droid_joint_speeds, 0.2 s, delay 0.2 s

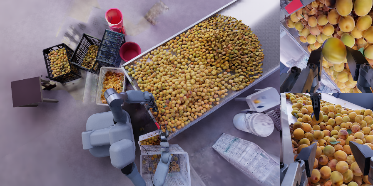R joints -146 -29 101 116 55 12 -23, 408 49 179, 15 95 -27, 90 -2 43, 53. L joints 66 60 -10 -127 30 -20 -26, 384 207 146, 37 -53 -76, 17 85 -50, 33. Camera 197 291 1417, 3 11 -99, 98 -18 1

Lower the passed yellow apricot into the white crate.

[-0.06, -0.09, 0.00, -0.03, -0.04, 0.06, 0.08, 0.49, 0.08, 0.01, -0.11, 0.03, -0.08, 0.00, 0.02, 0.73]
